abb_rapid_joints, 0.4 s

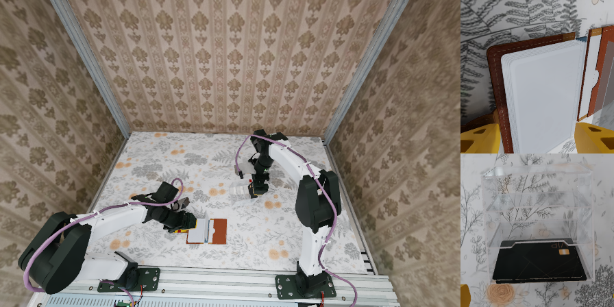R joints 17 113 100 -73 -12 -75, 352 -133 114, -3 22 -98, 99 12 -1, 92. L joints -30 77 33 -29 30 -31, 179 123 34, -1 -56 -83, 1 -83 56, 48. Camera -116 -40 837, 65 1 -76, 3 -100 1
T_ROB_R: MoveAbsJ [17.4,113.4,99.5,-72.7,-11.8,-75.3], vmax, fine, tool0;
T_ROB_R: g_MoveTo 92.1;
T_ROB_L: MoveAbsJ [-29.7,77.3,33.2,-28.9,30.3,-31.3], vmax, fine, tool0;
T_ROB_L: g_MoveTo 47.7;

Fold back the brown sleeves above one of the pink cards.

T_ROB_R: g_MoveTo 93.2;
T_ROB_L: MoveAbsJ [-31.4,78.2,33.8,-27.8,29.9,-33.2], vmax, fine, tool0;
T_ROB_L: g_MoveTo 48.1;
